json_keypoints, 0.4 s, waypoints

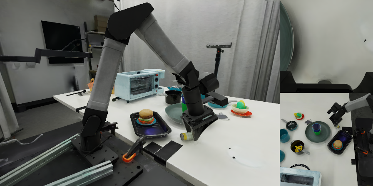R 323 -185 22, 33 -16 -93, -56 -83 -6, 45. Camera -155 -383 327, 68 69 -26, 70 -71 -3
{"arm": {"points": [283.1, -165.8, 133.5, 341.2, -157.8, 23.8, 304.7, -211.7, 20.0]}}

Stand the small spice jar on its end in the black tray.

{"arm": {"points": [315.4, -183.0, 148.4, 330.3, -151.5, 29.1, 293.6, -205.2, 28.1]}}
